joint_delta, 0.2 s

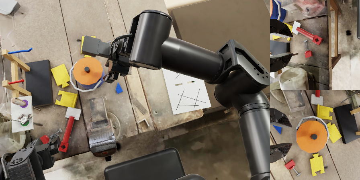R joints -74 -17 60 -93 -55 89 15, 491 43 111, 16 35 -92, 91 -41 1, 42. L joints -135 99 -133 -147 -36 -38 -79, 302 290 138, 42 8 -91, -1 100 8, 43. Camera 206 16 890, 24 -6 -97, -26 -97 0

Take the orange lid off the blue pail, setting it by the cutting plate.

R483562477579458500426499 L507461490534510460533499
